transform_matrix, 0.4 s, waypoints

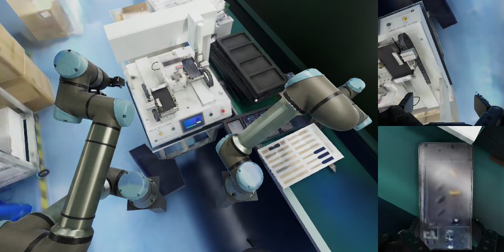R 378 -835 8, 0 0 -100, 68 74 0, 75. L 371 319 427, 47 2 -88, -1 100 1, 88. Camera -192 24 1097, 46 -3 -89, -7 -100 0
right matrix: -0.736 0.677 -0.004 0.378 0.677 0.736 -0.001 -0.835 0.002 -0.003 -1.000 0.008; gripper: 0.075
left matrix: -0.883 -0.012 0.469 0.371 -0.004 1.000 0.019 0.319 -0.469 0.015 -0.883 0.427; gripper: 0.088

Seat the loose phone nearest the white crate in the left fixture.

right matrix: -0.736 0.677 -0.006 0.385 0.677 0.736 -0.001 -0.841 0.004 -0.004 -1.000 0.017; gripper: 0.035
